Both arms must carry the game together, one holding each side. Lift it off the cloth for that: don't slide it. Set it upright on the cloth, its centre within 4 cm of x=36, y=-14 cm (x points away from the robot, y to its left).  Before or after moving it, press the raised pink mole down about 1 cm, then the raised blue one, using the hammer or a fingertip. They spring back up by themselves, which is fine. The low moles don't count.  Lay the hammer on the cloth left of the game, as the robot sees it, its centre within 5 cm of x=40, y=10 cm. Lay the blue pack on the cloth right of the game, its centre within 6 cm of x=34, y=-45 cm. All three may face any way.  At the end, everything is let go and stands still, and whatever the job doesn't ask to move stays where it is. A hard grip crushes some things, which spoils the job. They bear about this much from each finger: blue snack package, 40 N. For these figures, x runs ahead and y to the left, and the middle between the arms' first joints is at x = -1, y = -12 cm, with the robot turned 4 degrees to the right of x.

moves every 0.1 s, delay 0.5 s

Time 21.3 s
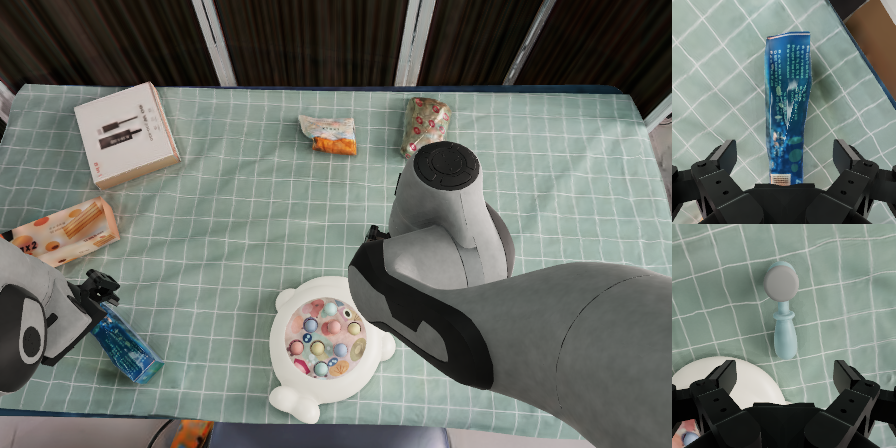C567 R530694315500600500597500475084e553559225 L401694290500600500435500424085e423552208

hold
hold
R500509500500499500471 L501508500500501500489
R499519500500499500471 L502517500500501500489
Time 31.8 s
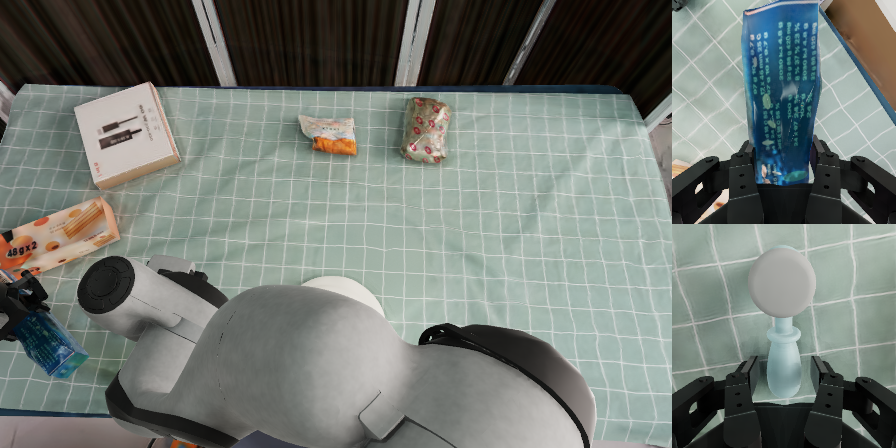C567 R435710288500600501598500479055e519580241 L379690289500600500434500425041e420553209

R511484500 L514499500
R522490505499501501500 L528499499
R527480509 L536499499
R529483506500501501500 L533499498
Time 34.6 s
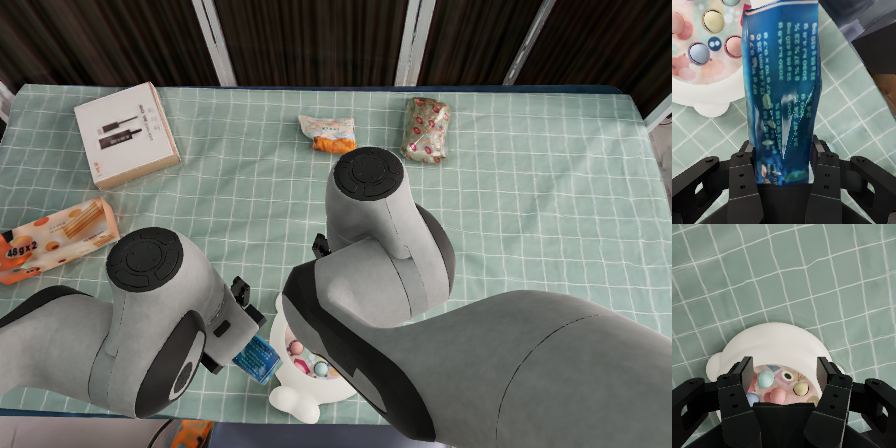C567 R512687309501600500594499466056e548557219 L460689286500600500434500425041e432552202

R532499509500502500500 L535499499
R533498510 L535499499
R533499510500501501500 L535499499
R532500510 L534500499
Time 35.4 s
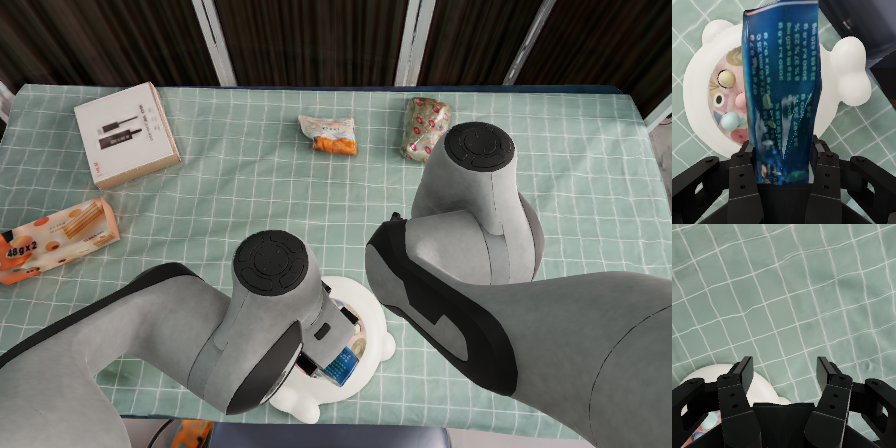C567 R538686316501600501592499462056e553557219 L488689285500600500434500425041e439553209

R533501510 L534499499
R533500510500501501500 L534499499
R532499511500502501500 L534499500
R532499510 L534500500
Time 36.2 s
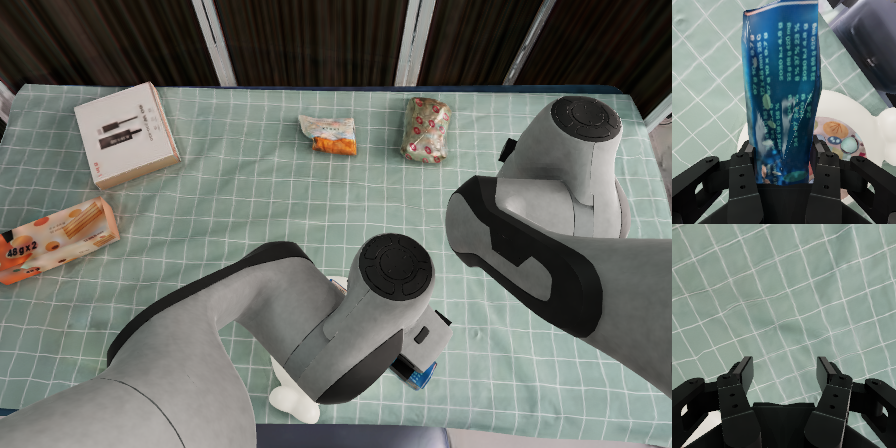C567 R568685324500600500590500457056e560559224 L519689284501600500434500425041e449557220

R533499511 L534500500
R532500511500501501500 L534500500
R533500511 L534498500
R533500511500501501500 L534498501
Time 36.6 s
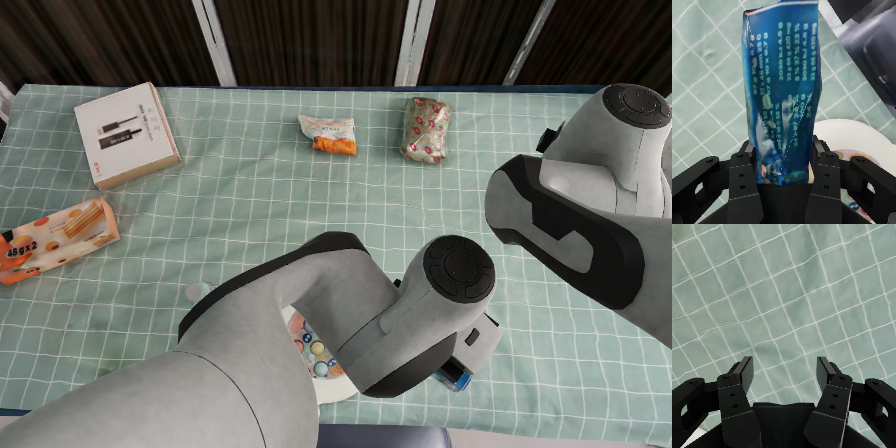C567 R581685328500600500589500455056e564561227 L533689284501600500434500425041e455560225

R532500510500502500500 L535499500
R530500510 L535499500
R530500510500501501500 L534498501
R521500508 L533502501
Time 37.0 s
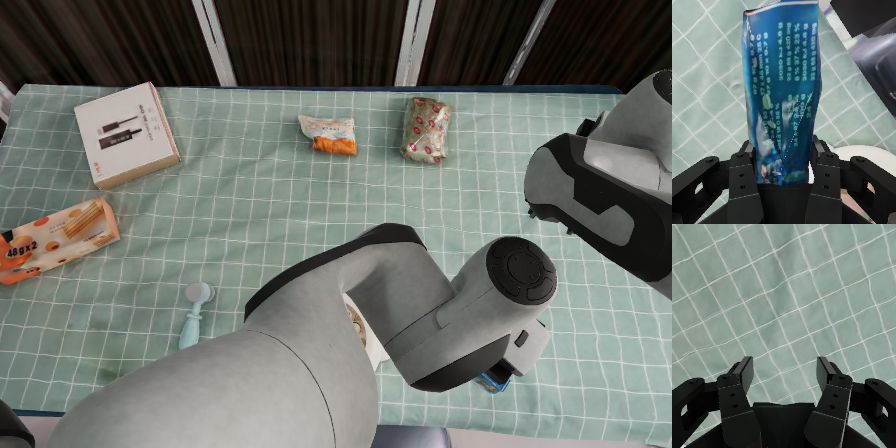C567 R594684331500600500588500453056e568564231 L546690283501600500434500425041e461564229

R511500505 L533507501
R502500503 L531509501
R501501502 L521518502
R502501501 L510525503
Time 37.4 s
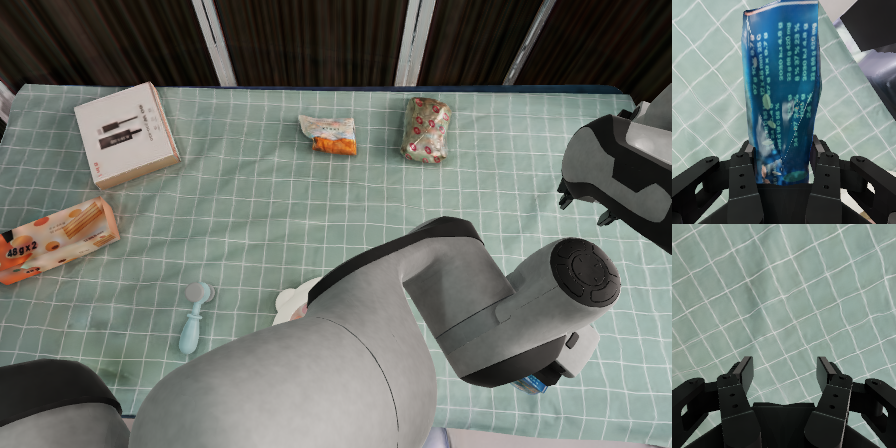C567 R609684335501600500587500451056e572567234 L562689282501600499434500425041e469571234

L502520502
L501517502
L500513502
L500518502
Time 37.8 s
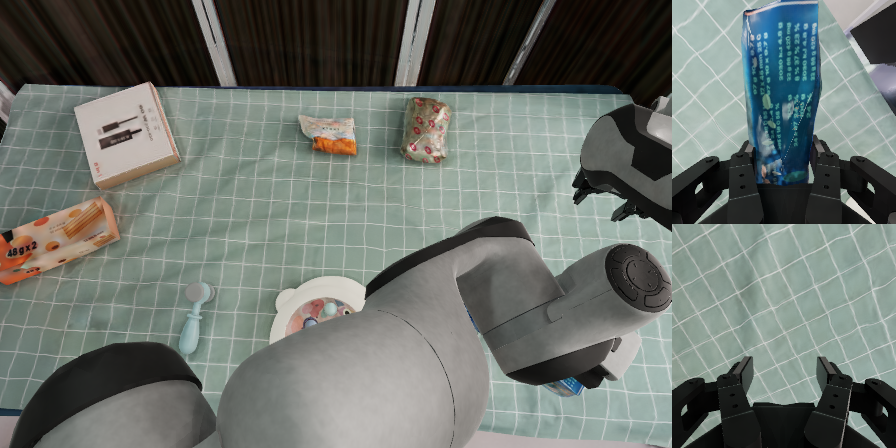C567 R612684337500600500587500451056e574568236 L573693282500600499434500425041e476578237

L501514502
L501508502
L500505502
L500509501
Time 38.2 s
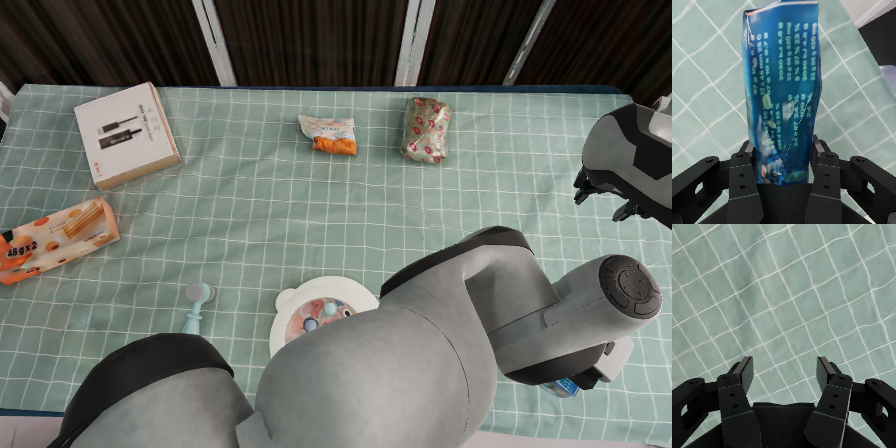C567 R612684337500600500587500451056e574569236 L575702282500600499434499425041e480583239

L500508501
L501505502
L500504502
L500506502
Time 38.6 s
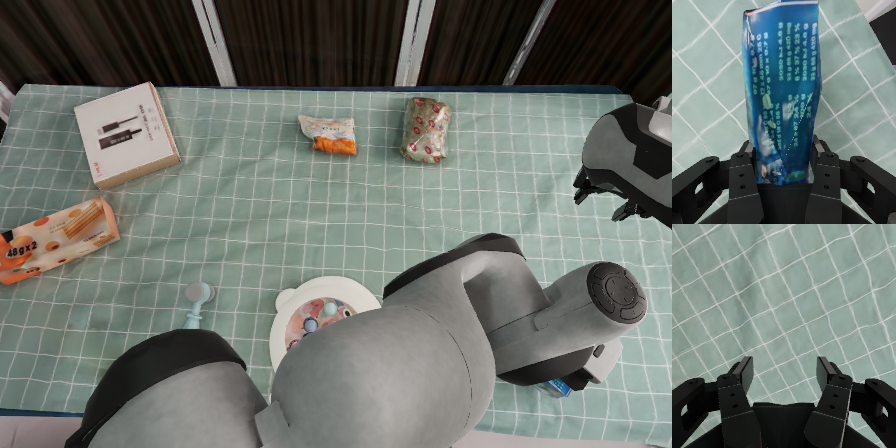C567 R612684337500600500587500451056e574569236 L575708282500600499434499425041e481586240

L500506501
L501502501
hold
hold
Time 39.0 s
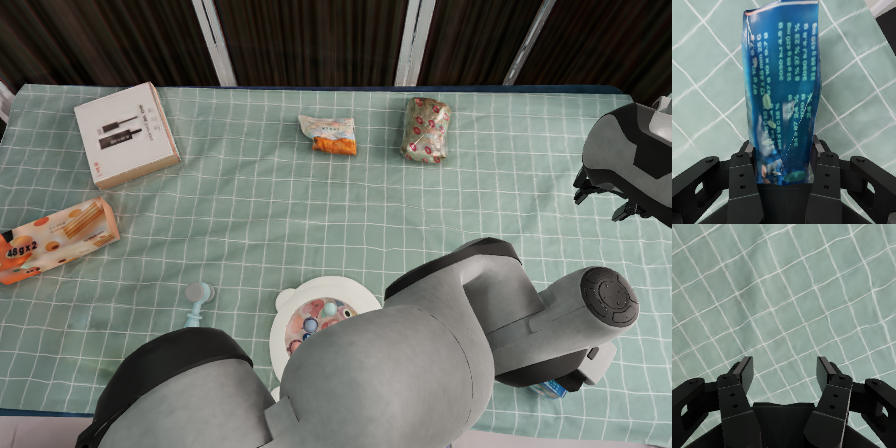C567 R612684337500600500587501451056e574569236 L575711282500600499434499425041e482587241

hold
hold
hold
hold
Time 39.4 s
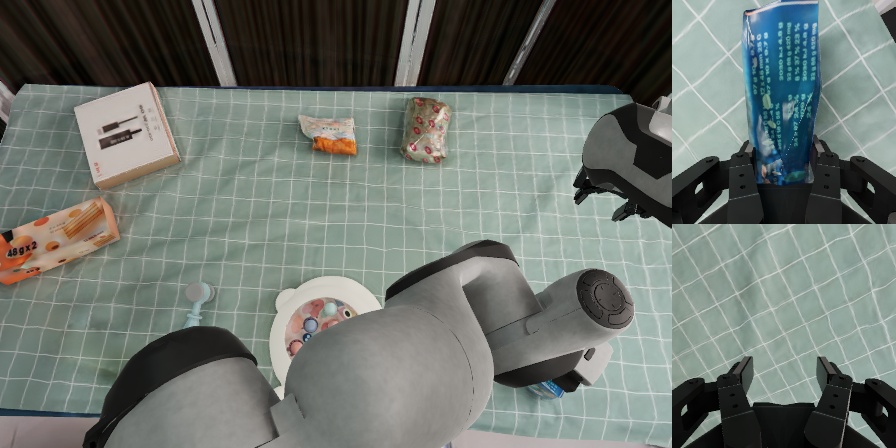C567 R612684337500600500587501451056e574569236 L575713282500600499434499425041e483588241

L500499501500500500540
L500499500500500500540
L500485500500500500540
L499471500500500500536
L499453499500500500527
L498449498499500500519
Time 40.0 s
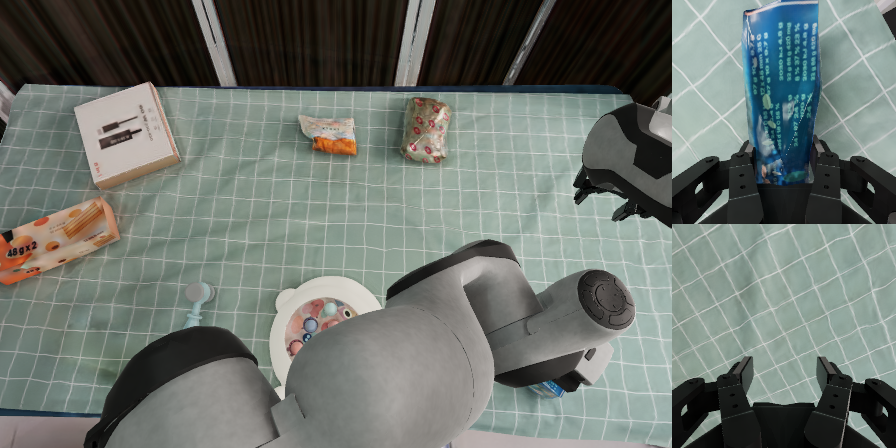C567 R612684337500600500587501451056e574569236 L575713282500600500434500425041e483588241

L498456497499500500510
L498463498
L499481498
L499495498
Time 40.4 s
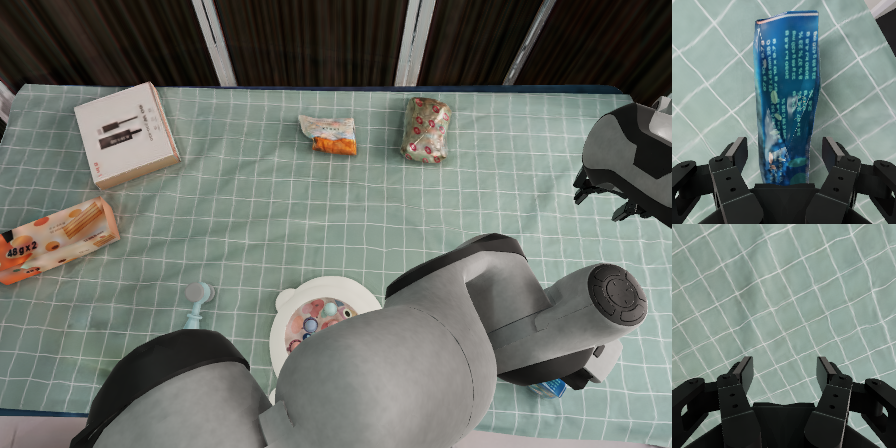C567 R612684337500600500587501451056e574569236 L575702283500600501434501425075e480584239

L499504498
L500502499
hold
hold
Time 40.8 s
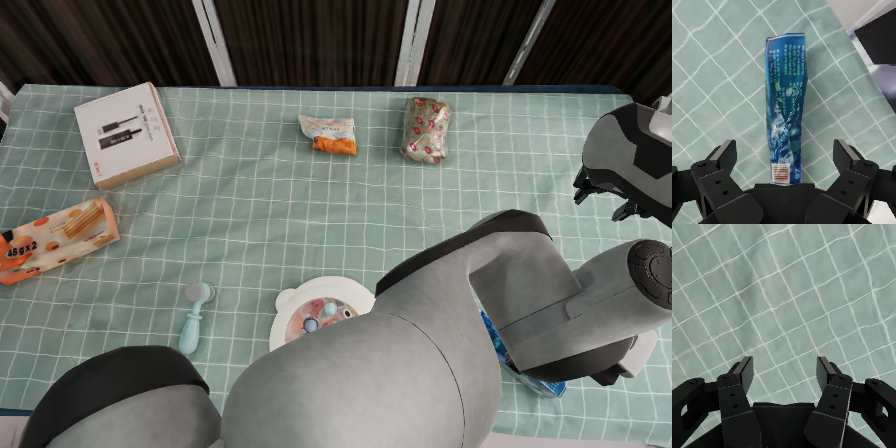C567 R612684337500600500587501451056e574569236 L575688283500600501434501425085e476577236

hold
hold
hold
hold
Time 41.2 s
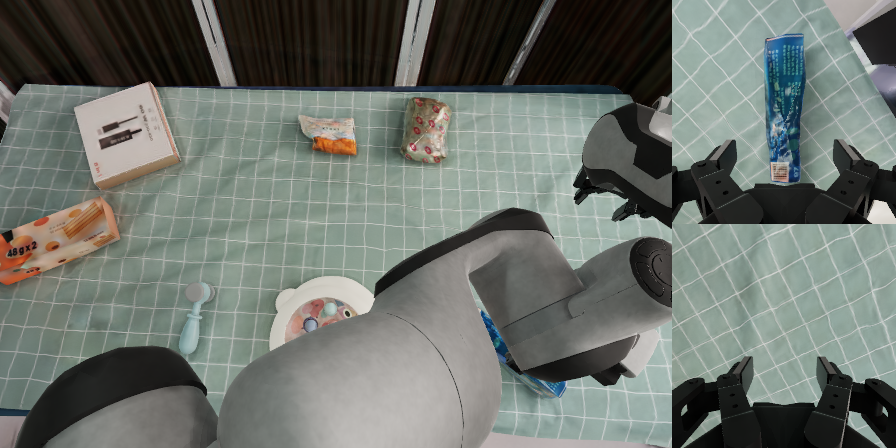C567 R612684337500600500587501451056e574569236 L575688283500600501434500425085e476577236

hold
hold
hold
hold
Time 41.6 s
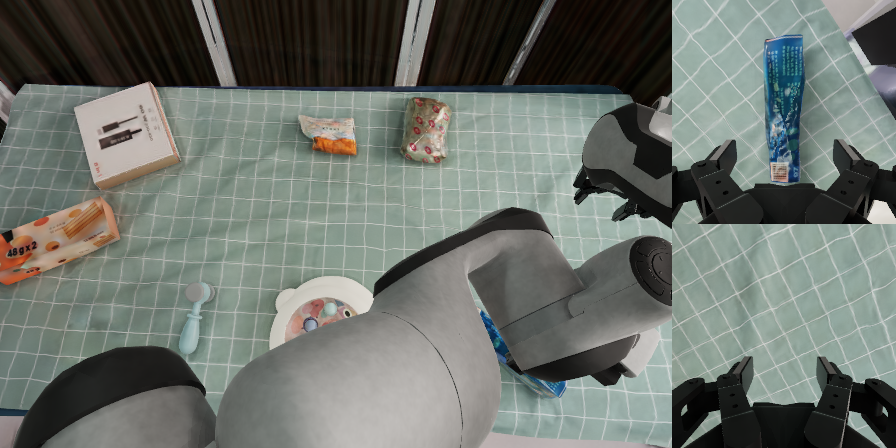C567 R612684337500600500587501451056e574569236 L575688283500600500434500425085e476577236

hold
hold
hold
hold
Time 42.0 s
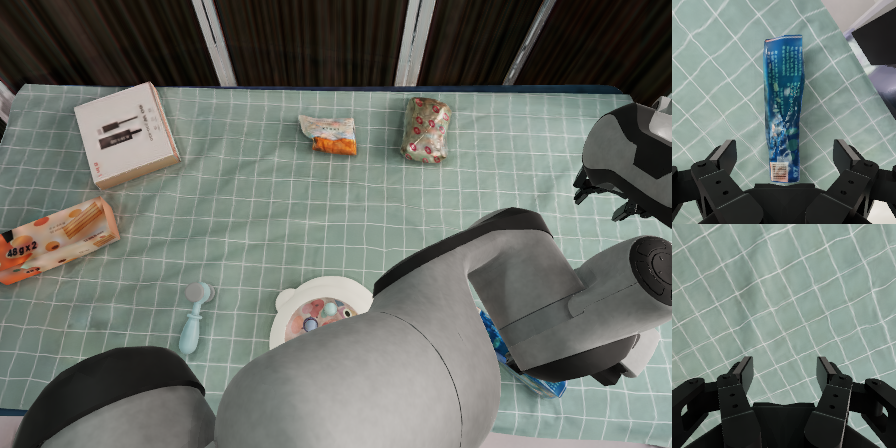C567 R612684337500600500587501451056e574569236 L575688283500600500434500425085e476577236

hold
hold
hold
hold
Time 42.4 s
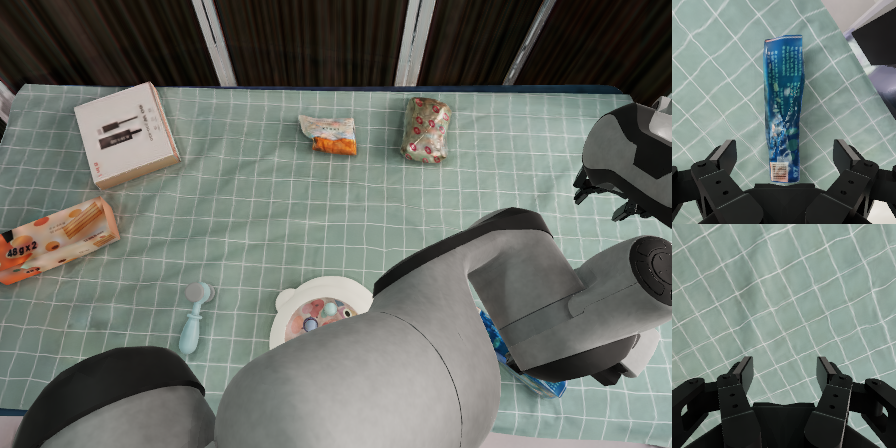C567 R612684337500600500587501451056e574569236 L575688283500600500434500425085e476577236

done
